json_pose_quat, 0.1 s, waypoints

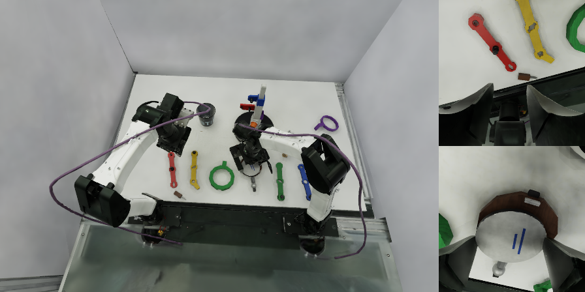R 234 -69 27, 11 6 -99, 43 -90 -1, 83. L 210 229 183, 24 -9 -97, -32 -95 1, 41. Camera -159 42 930, 47 3 -88, 6 -100 0
{"right": {"position": [0.234, -0.069, 0.027], "rotation": [0.019, -0.974, -0.218, -0.063], "gripper": 0.083}, "left": {"position": [0.210, 0.229, 0.183], "rotation": [0.026, 0.978, -0.160, 0.129], "gripper": 0.041}}

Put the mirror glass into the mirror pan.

{"right": {"position": [0.241, -0.073, 0.033], "rotation": [0.017, -0.974, -0.211, -0.078], "gripper": 0.043}, "left": {"position": [0.209, 0.229, 0.183], "rotation": [0.024, 0.977, -0.165, 0.132], "gripper": 0.042}}
